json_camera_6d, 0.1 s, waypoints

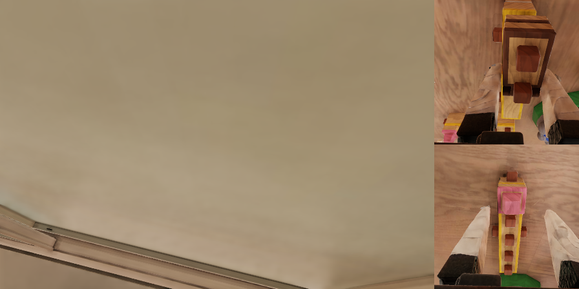R -207 118 917, -17 45 88, 6 -88 46, 49. L -48 -60 1000, 1 46 89, 99 13 -7, 31. Camera 952, 0 -46 -89
{"right": {"position": [-0.207, 0.118, 0.917], "rotation": [-0.984, -0.129, -0.124, 0.058, -0.883, 0.465], "gripper": 0.049}, "left": {"position": [-0.048, -0.060, 1.000], "rotation": [0.148, -0.879, 0.453, 0.989, 0.129, -0.074], "gripper": 0.031}}

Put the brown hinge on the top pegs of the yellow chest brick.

{"right": {"position": [-0.207, 0.118, 0.917], "rotation": [-0.984, -0.129, -0.122, 0.058, -0.883, 0.465], "gripper": 0.050}, "left": {"position": [-0.049, -0.059, 1.002], "rotation": [0.145, -0.883, 0.447, 0.989, 0.133, -0.059], "gripper": 0.000}}
